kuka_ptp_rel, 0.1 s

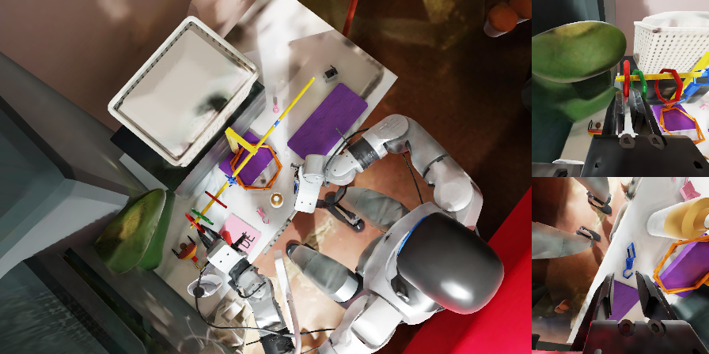R joints -62 -29 75 -3 -15 46 67, 256 -36 61, 5 7 -100, 88 46 8, 28. L joints -10 74 -20 -23 -70 3 25, 358 214 217, 97 -10 -22, -10 -100 0, 5. Camera 246 141 1170, 8 -11 -99, -78 -63 0

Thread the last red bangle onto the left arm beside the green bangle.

R: PTP_REL {A1 -0.04, A2 -0.07, A3 -0.01, A4 0.12, A5 0.07, A6 -0.41, A7 0.00}
R: GRIP(28.3)
L: PTP_REL {A1 0.09, A2 0.04, A3 0.03, A4 0.38, A5 -0.09, A6 -0.28, A7 -0.65}
L: GRIP(17.5)
